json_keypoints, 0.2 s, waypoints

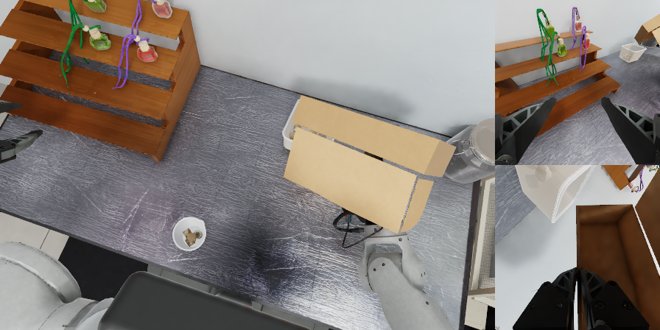R 436 -167 170, 91 39 14, -37 58 73, 5. L 260 508 184, 73 -39 -56, -49 -87 -3, 82. Camera 117 -11 821, 29 9 -95, 31 -95 0
{"right": {"points": [327.2, -214.2, 153.2, 440.9, -174.5, 161.2, 431.6, -159.7, 179.6]}, "left": {"points": [172.7, 554.1, 252.2, 235.3, 462.9, 183.1, 285.0, 552.2, 185.8]}}

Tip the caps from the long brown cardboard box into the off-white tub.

{"right": {"points": [312.2, -215.0, 158.2, 427.5, -180.4, 159.9, 422.4, -169.9, 176.2]}}
